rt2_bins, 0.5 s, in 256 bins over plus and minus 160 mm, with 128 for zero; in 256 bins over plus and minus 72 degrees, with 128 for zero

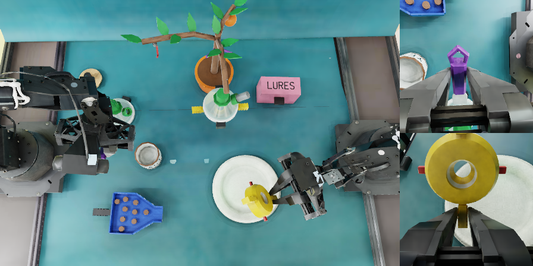R -110 -169 79, -34 72 -60, 94 29 -18, 12. L -11 233 151, -34 16 -93, 6 99 15, 17. Camera -138 11 796, 26 0 -97, -1 -100 0

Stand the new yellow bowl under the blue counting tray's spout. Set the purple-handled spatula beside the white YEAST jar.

0 134 202 138 171 133 148 255 114 90 123 118 152 91 255
